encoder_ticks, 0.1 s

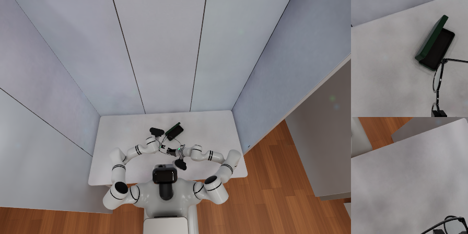R joints 37 87 -134 -112 -132 -54 101, 312 -7 159, 28 54 -79, 39 69 61, 0. L joints -58 -106 119 95 139 96 -233, 365 48 163, 30 -8 -95, -36 -93 -3, 3. Camera -114 -33 1474, 48 -3 -88, -6 -100 0
2471,3039,528,769,548,1433,3192,0,1386,844,3401,3134,3634,3140,-608,3

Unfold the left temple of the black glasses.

2439,2978,581,756,629,1462,3116,0,1386,844,3401,3134,3634,3140,-608,0
